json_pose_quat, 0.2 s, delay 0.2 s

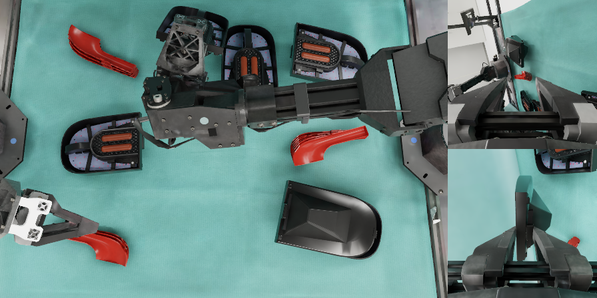R 124 40 188, 78 -10 -62, -59 19 -78, 21. L -171 168 253, -19 -82 -54, 14 53 -84, 40. Camera -192 -10 791, 23 -1 -97, 1 -100 1
{"right": {"position": [0.124, 0.040, 0.188], "rotation": [0.309, -0.554, 0.708, -0.310], "gripper": 0.021}, "left": {"position": [-0.171, 0.168, 0.253], "rotation": [0.053, -0.107, -0.872, 0.475], "gripper": 0.040}}

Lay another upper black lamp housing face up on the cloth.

{"right": {"position": [0.099, 0.068, 0.119], "rotation": [0.413, -0.575, 0.589, -0.391], "gripper": 0.000}}
